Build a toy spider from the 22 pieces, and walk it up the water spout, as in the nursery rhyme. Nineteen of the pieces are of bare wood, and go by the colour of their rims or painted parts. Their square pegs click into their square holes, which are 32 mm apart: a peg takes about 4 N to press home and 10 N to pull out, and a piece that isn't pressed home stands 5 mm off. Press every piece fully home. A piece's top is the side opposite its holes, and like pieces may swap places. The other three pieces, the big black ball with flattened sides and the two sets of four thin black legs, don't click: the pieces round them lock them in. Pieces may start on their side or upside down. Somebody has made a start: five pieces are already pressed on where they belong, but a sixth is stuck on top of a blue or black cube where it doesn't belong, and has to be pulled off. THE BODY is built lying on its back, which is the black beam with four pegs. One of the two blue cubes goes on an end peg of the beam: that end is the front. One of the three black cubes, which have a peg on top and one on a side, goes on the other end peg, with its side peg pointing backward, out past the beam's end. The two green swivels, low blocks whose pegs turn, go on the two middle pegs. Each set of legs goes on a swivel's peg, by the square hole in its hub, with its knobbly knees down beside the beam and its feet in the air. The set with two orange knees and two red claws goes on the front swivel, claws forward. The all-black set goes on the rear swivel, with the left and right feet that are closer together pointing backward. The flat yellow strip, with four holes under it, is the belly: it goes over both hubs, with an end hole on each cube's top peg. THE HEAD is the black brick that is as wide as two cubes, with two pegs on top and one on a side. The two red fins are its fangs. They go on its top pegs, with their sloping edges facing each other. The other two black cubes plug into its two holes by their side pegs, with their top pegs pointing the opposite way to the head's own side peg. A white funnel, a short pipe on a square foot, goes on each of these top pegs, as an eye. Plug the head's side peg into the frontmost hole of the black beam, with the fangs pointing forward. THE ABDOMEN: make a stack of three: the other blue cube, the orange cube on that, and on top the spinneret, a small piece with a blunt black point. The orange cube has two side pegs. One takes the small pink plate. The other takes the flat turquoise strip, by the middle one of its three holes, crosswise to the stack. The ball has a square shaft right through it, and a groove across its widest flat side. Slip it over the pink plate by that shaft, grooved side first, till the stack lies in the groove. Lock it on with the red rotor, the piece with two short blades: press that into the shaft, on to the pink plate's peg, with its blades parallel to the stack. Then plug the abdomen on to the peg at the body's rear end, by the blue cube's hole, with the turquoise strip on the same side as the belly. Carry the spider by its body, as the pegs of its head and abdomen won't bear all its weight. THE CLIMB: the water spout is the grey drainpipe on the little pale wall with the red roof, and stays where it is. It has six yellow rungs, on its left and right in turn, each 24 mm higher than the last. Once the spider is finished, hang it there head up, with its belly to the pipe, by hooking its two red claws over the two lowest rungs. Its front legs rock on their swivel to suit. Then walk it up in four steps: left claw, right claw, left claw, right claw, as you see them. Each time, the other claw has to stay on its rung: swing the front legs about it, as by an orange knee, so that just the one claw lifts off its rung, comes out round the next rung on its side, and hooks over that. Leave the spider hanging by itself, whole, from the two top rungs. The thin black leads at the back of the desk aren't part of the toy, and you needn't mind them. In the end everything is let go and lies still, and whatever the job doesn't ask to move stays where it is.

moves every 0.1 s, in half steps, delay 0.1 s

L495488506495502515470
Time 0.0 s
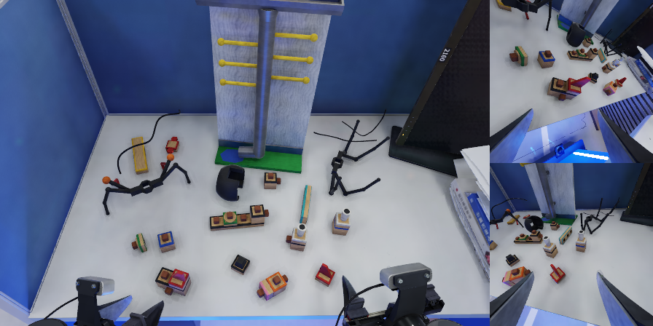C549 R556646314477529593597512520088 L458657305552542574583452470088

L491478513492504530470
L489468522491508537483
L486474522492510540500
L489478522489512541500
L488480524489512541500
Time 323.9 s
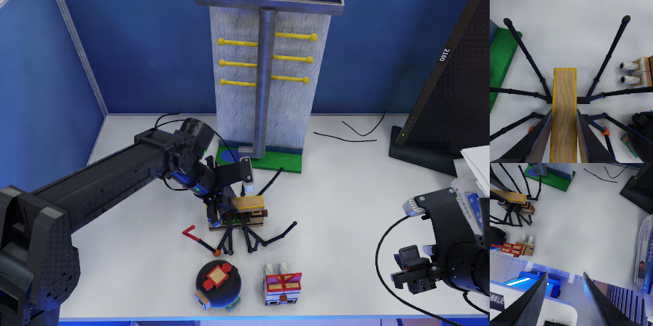C549 R567623312484580558597501525049 L498656356558581507509502400031

hold
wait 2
L498504499
L497504497
L498506499
L499508502
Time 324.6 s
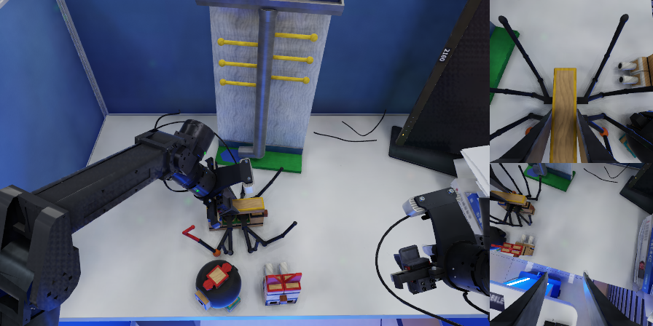C549 R567623312484580558597501525049 L498657355558581506508501400031

L500506503
L500504503
L500502503
L500502503
L500504503
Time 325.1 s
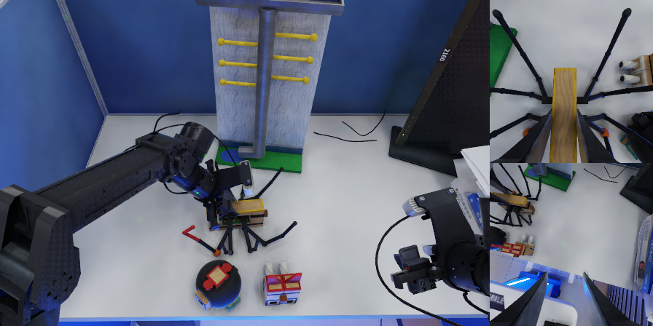C549 R567623312484580558597501525049 L498658355558581506508501400031

L500506503
L499510504
L499514502
L497510500
L499504502
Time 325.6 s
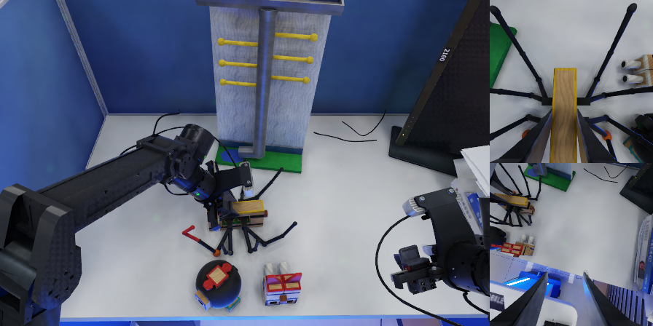C549 R567623312484580558597501525049 L498659356559581506509501400031

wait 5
L494522495496498505490
L489542488492498509490
L482556484487496515490
L476568479485496521490
L468576473482496524490
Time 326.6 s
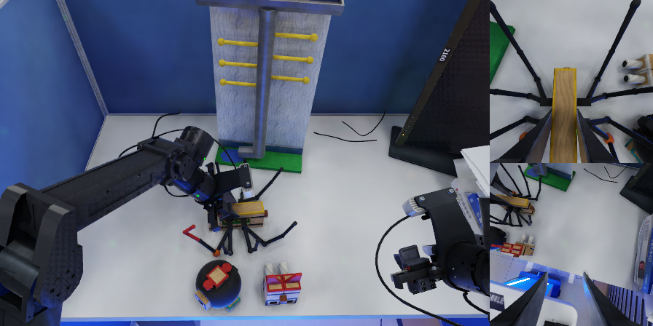C549 R567623312484580558597501525049 L498661356560580505508500400031

L462590467478494529490
L462586467480494530490
L464582471482496530490
L464582471484496531490
L464582471484496531490
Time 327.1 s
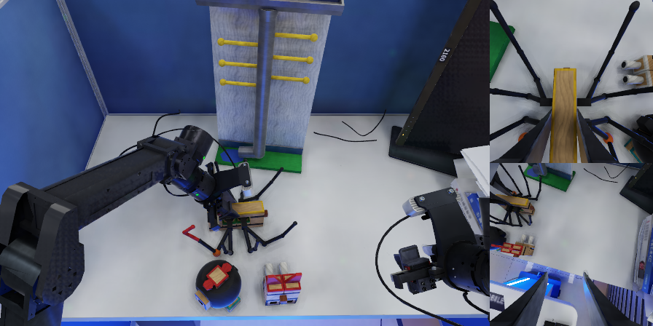C549 R567623312484580558597501525049 L498661356561579504508498400031

L473558479490496523490
L484534488497498516490
L494514495502498510490
L502498501506500505490
L500500500503500505490
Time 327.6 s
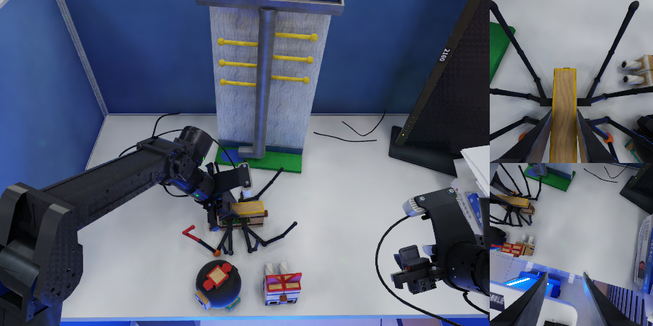C549 R567623312484580558597501525049 L498661356561579505508500400031

L498504499502498507490
L498504499
L497504500
L496504499
L496504499
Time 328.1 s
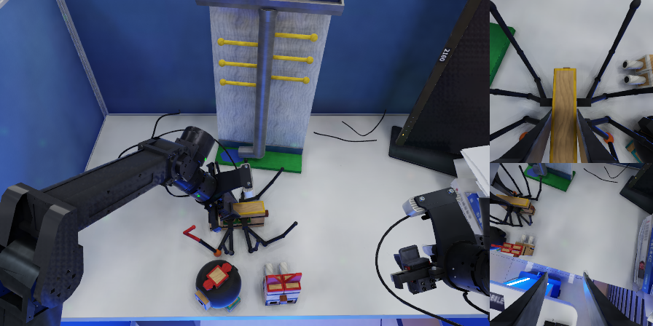C549 R567623312484580558597501525049 L499661356560580506508501400031

L496504499
L496504499
L496504499
L496504499
L496504499
L496504499
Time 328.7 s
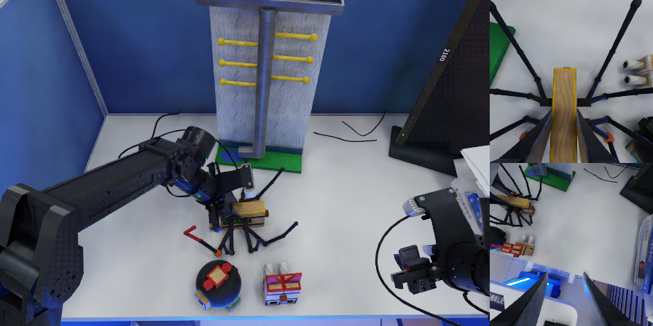C549 R567623312484580558597501525049 L499661356559580506509501400031

L498504499
L498502499499500502518
L498502499499500502518
L487480497498500499540
L482450500501502490540
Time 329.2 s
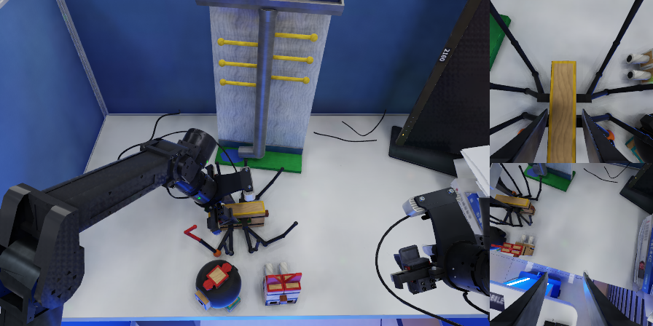C549 R567623312484580558597501525049 L497663355555583506510501400053

L491426477497498495528
L508410457493494496510
L533406428484488500500
L542410415479480503500
L541430422475472505500
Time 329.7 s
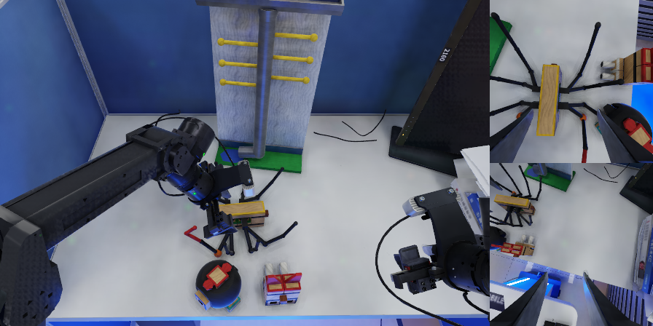C549 R567623312484580558597501525049 L498646343551586502517492402087

L538446435474468506500
L534462448474464509500
L535468453475464510500
L535476459478464510500
L534486461478462510500
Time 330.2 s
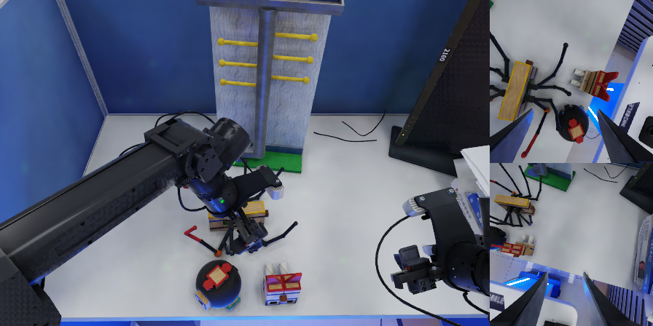C549 R567623312484580558597501525049 L505639330542591498541479411087

L533488462480460511500
L534486463481460513500
L533488462483460514500
L528490461483460514500
L527490460485458514500
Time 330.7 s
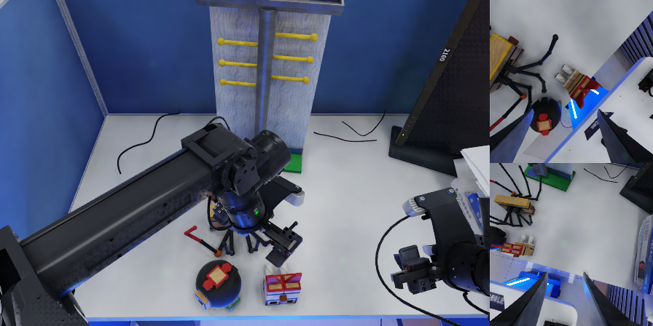C549 R567623312484580558597501525049 L512638321529596496568477430087

L524490460488458514500
L523492461491456513500
L523496464493456515500
L520498467494456513500
L519500469497456513500
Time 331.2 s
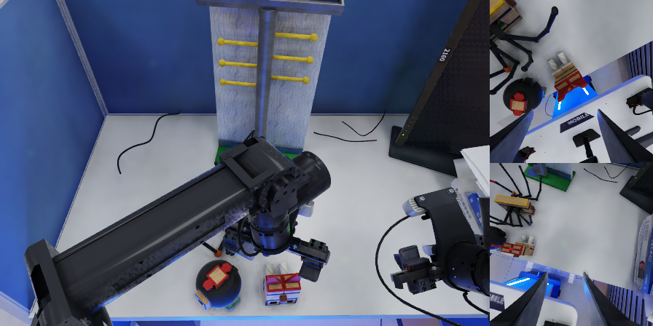C549 R567623312484580558597501525049 L517637312515599497589485457087

L517510483498454511500
L517522493498454511500
L513536509499456510500
L511536518500464506500
L511530520502470501500
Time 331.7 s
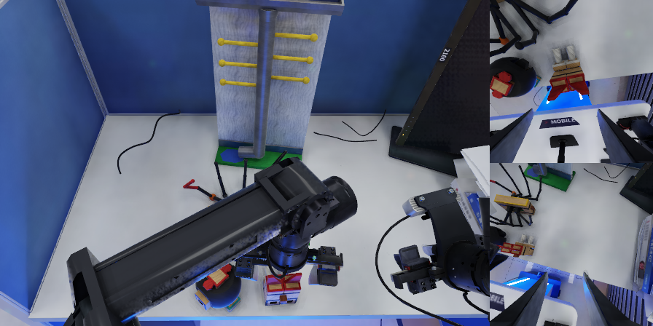C549 R567623312484580558597501525049 L520643309503600499599497488087

L511516515501482498500
L509514508501488498500
L509516505500492497500
L509516505501492496500
L510512506501492496500
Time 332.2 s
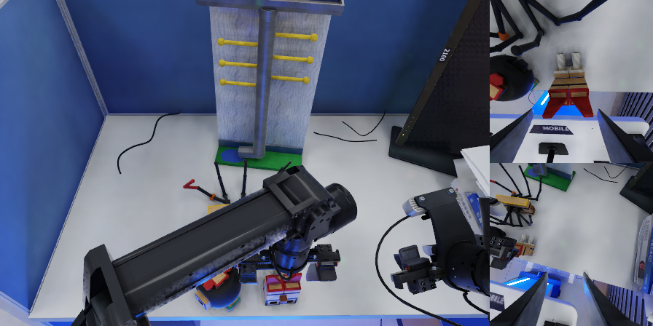C549 R567623312484580558597501525049 L520649311499600501600501500087

L509508508501494496500
L509508508501494496500
L508512507500494497500
L509510505500494497500
L507504504
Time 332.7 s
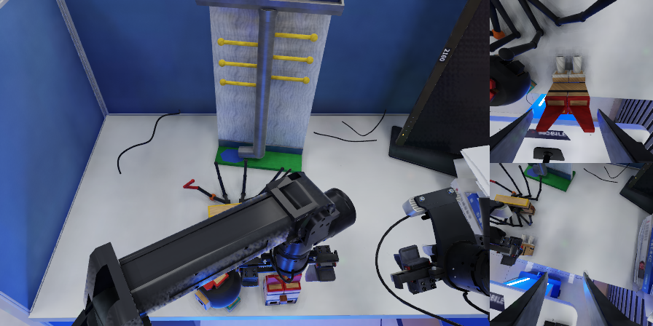C549 R567623312484580558597501525049 L520653312499600502600501504087

L506500502
L506498502
L506496502
L507494504
L507494504
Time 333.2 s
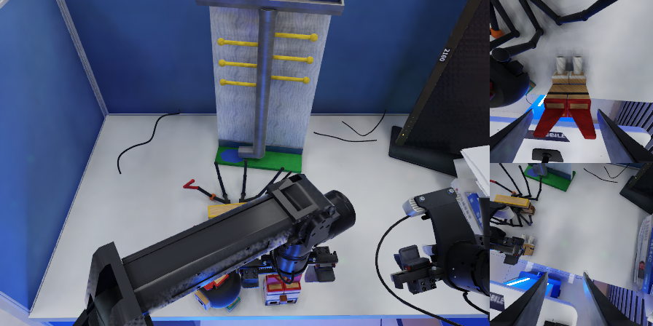C549 R567623312484580558597501525049 L520654312498600501600502505087

L506494502
L504496498
L504498498
hold
hold
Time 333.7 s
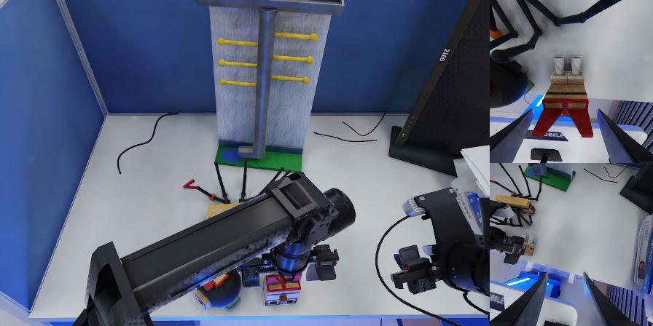C549 R567623312484580558597501525049 L521653313500600501600500506087

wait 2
L500514500
L499526502
L499522502
L500516503
L502514501
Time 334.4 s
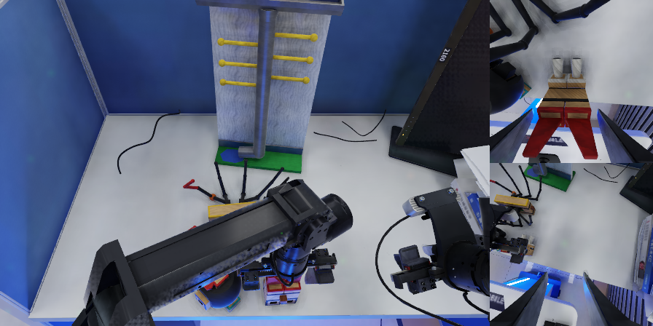C549 R567623312484580558597501525049 L521658313500600501600500506087

L500514500
L499514502
L499506502
L499506502
L499510502
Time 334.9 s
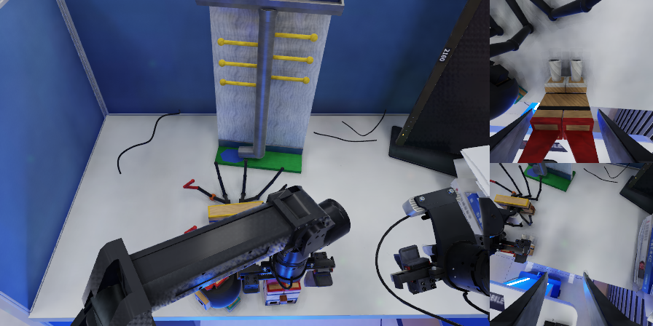C549 R567623312484580558597501525049 L521661313500600501600500506087

L500512500
L500506500
hold
L497500500500502500460
L497500500500502500460
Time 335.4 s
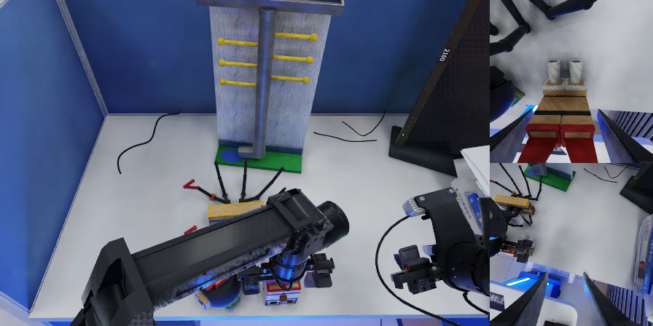C549 R567623312484580558597501525049 L521663313500600501600500506073

L500498500500500500460
L500498500501500498460
L500498500501500498460
L500498500500500500460
hold
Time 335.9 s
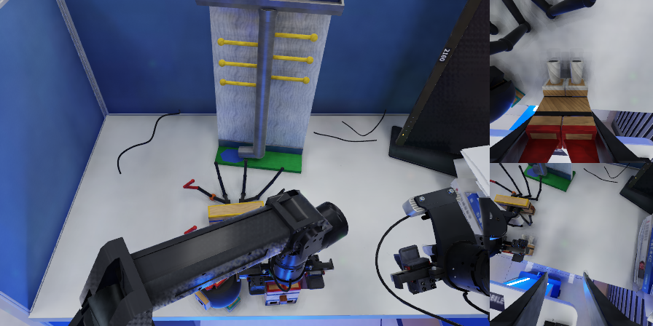C549 R567623312484580558597501525049 L521663313500600501600500506063

hold
hold
hold
R483490523498486496508 L498478499
R465480544495470493508 L497454497
R456480551495464493505 L486440488500502500490
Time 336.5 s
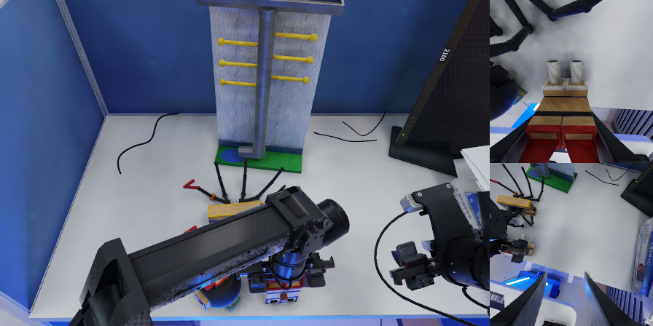C549 R564621316481581556595499533056 L521658313501600502600499506063

R454486547495464496500 L471438478499506502490
R459488538497470497500 L473442476
R461492535500472497500 L463444481
R459494536500472497500 L452448485
R456494539500472497500 L447442488500504500490
